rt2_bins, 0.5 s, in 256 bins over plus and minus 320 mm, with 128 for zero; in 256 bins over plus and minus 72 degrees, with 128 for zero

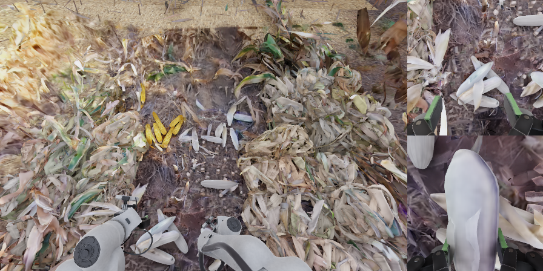R 327 -68 299, -8 19 -98, 78 -60 -19, 60. L 346 296 682, 47 2 -88, 0 -100 -2, 90. Camera 146 -10 1547, 61 4 -79, 6 -100 0

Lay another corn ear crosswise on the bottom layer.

0 113 123 115 130 132 112 197 128 128 128 128 128 128 0
